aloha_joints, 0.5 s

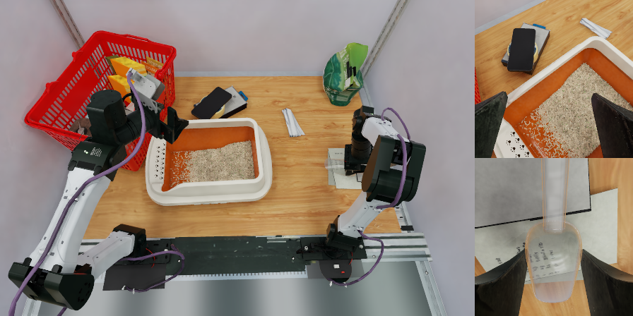R joints -16 99 63 -54 19 87, 277 -411 34, -9 -32 -94, -97 23 2, 59. L joints -14 55 63 -24 24 6, 293 167 325, 75 -61 -27, -63 -78 3, 88. Camera -182 22 934, 48 -3 -87, -3 -100 2
[-0.249, 0.965, 1.093, -0.422, 0.424, 0.107, 0.99, -0.281, 1.724, 1.097, -0.935, 0.337, 1.527, 0.66]

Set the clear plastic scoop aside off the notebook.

[-0.249, 0.965, 1.093, -0.422, 0.424, 0.107, 0.99, -0.344, 1.373, 0.942, -1.071, 0.326, 1.371, 0.20]
